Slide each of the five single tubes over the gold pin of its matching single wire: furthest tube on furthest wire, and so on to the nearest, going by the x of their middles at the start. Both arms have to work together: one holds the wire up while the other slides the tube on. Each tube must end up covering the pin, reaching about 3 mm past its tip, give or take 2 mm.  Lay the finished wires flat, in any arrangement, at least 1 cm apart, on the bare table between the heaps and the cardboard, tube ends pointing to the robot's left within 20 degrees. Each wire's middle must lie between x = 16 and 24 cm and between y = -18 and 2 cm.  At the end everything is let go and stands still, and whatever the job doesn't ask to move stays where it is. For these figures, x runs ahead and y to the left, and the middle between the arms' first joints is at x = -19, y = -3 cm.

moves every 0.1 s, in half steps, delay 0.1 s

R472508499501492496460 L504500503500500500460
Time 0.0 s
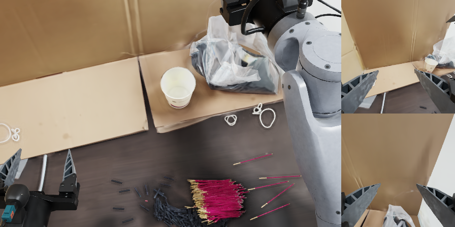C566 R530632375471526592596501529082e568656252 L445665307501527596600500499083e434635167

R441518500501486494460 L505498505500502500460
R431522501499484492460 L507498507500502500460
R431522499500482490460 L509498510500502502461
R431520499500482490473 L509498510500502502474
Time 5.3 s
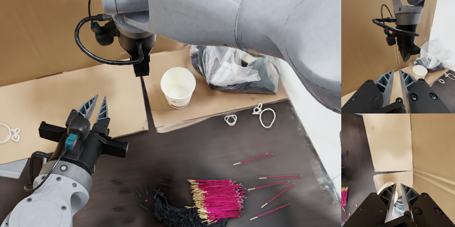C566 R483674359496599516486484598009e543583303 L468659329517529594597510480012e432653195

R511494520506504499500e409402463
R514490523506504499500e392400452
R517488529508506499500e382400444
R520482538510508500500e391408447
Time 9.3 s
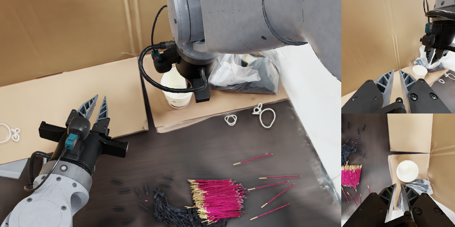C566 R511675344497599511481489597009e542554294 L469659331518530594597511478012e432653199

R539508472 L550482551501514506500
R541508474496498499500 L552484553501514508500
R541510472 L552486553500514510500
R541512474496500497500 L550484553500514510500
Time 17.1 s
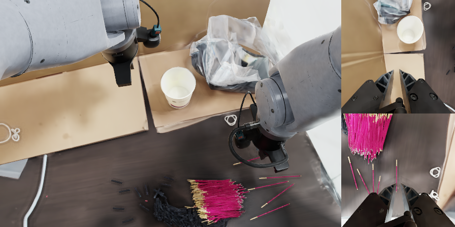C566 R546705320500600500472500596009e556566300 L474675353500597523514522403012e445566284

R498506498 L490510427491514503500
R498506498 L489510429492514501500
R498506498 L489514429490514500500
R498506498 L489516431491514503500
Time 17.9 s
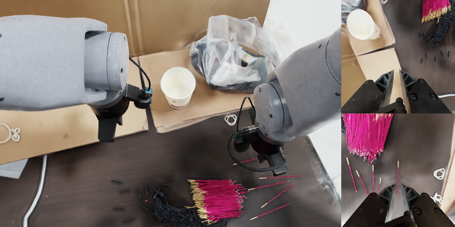C566 R546707318500600500472500596009e555568301 L471682325501599511493511401012e439559279

R498504500 L492534438490514500500
R498504498 L492542440491514503500
R498504498 L492544440489512502500
R498504498 L494550448489512502500
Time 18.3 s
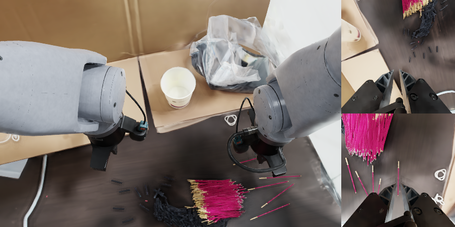C566 R546708318500600500472499596009e555568301 L469689314501600505483505402012e438561280

R498504500 L497552459492512501500
R498504500 L498546463492510501500
L498530477494506501500
L500526488
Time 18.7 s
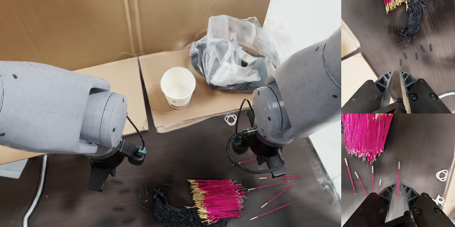C566 R545709318500600500472500596009e555569301 L469697308500600501476501403012e439565282

R500502500 L499526492
L498526489
L499522492
R500502500 L499518494
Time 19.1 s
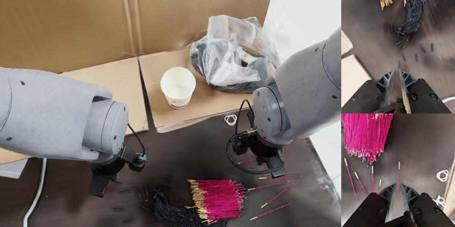C566 R545709318500600500472500596009e555569301 L468702307500600500476500403012e439568283

L499512494
L499512496
L499516496
R500502500 L499518496
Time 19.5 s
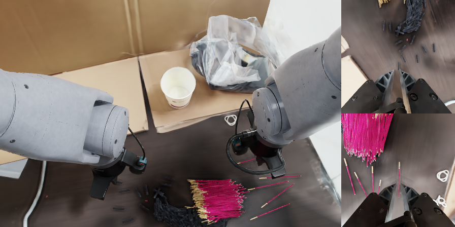C566 R545709318500600500472499596009e555569301 L468704306500600500476501403012e439570284

L499512496
L500506498
hold
hold
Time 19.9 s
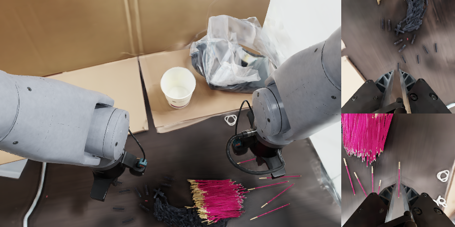C566 R545709318500600500472500596009e555569301 L468705306500600500476500403012e440572284

hold
R500502502 L499510496
R500504502 L499514496
R500506500 L499516494
R500504500 L501512496
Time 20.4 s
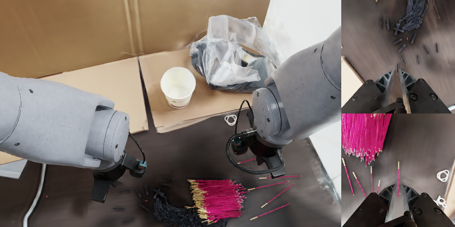C566 R545710318500600500472499596009e555570302 L468708306500600500476500403012e440573285

R498504500 L498512498
R498504500 L498514500
L500514498
L500508498
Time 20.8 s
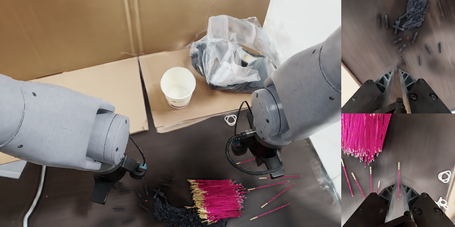C566 R545711318500600500472500596009e555570302 L468710306500600500476500403012e440575285

hold
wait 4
R500502502
L500502500
hold
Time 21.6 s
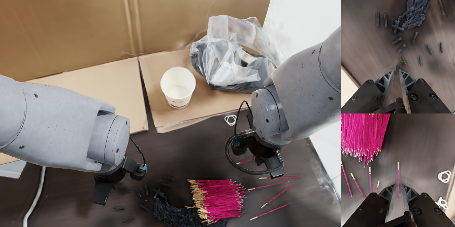C566 R545711318500600501472499596009e555571302 L468710305500600500476500403012e440576285

hold
hold
hold
hold
hold
R500502500
L500502500
hold
hold
hold
hold
hold
hold
R500500500
R500498500 L500502498
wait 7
L500500498
R500500498498498500491 L500500498500502500489
R500500498498498500491 L500500500500502500489
hold
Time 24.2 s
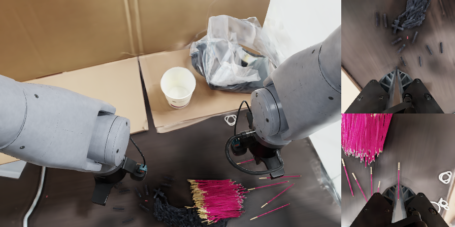C566 R545711318500600500472500596000e555570302 L468711305500600500475500403004e440575285

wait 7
R502478502 L502482502506498499498
R500454502 L502464502512494500498
R496434510496504497500 L503458505518490499498
R493428515490506496500 L505462507523490498498
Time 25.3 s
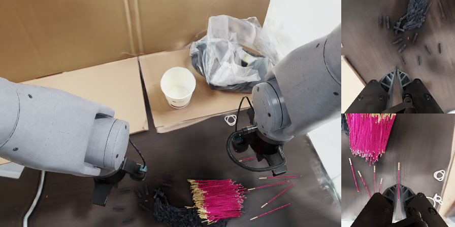C566 R545703318501600497472503596001e555565300 L468706307500600509479509403004e438572284

R490434521490506498500 L504470503518490499498
R465448525488506498500 L507470505518490499498
R443458523486508498500 L511468508523488498498
R441468523490504498500 L511472506519490497498
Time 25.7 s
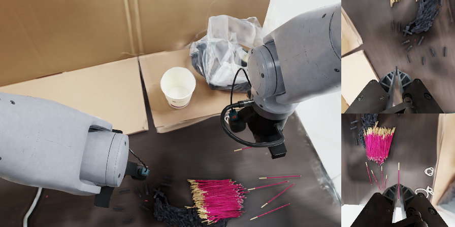C566 R540692321503599486478514597001e552560298 L469700309499597525487525404004e434569282

R439484514490504498500 L513476506516492499498
R430494507486506498500 L514474512520490499498
R428498504486506498500 L517476509519490497498
R429502502488504498500 L521480510519490497498
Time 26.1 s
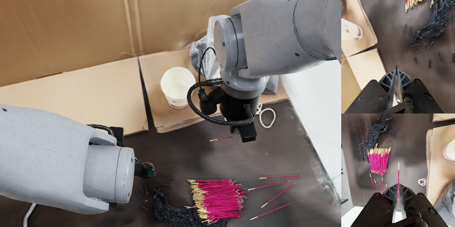C566 R527689323504597477483524596001e545563299 L472695311498592539494539408004e431571281

R425502500488504498500 L524480514523488498498
R442504496492502499500 L521486506516492499498
R450504498 L525490506519490497498
R448502495 L532486515527486498498e532532517
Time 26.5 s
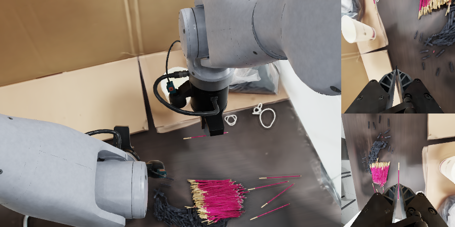C566 R516689323505596471485529595001e539568299 L475691316494584554502554416004e432576283

R454500496 L541492509527486498498e549538524
R468502495 L545492511527490498498
R485502495 L530500503514494498498
R492500497 L524502500507498497498
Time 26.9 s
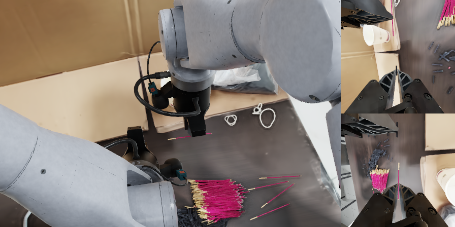C566 R509689322505596472485529594001e536569299 L482690317489574567509568427004e438583286

R496500497 L523498506506498499498
R496500497 L523498506504498499498e533502508
R496500497 L522498504504498499498e533496508
L513496506
